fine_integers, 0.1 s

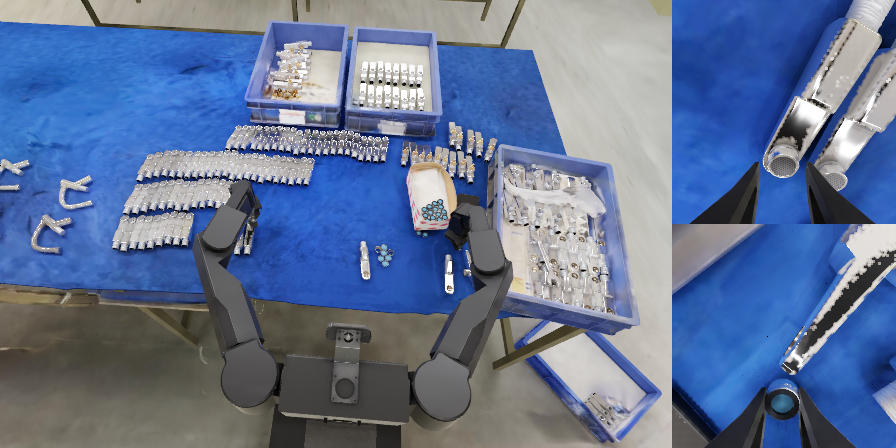R 557 -402 13, -17 -19 -97, -72 69 0, 23. L 590 380 41, -10 -1 -99, -50 86 4, 33. Camera -111 19 1220, 52 3 -86, 7 -100 1
55748,-40243,1320,11336,-26707,1524,2258,58954,37958,4130,7911,-29346,-215,3315

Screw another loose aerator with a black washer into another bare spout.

55700,-40206,1455,11324,-26708,1508,1482,58952,37957,4130,7906,-29349,-243,3318
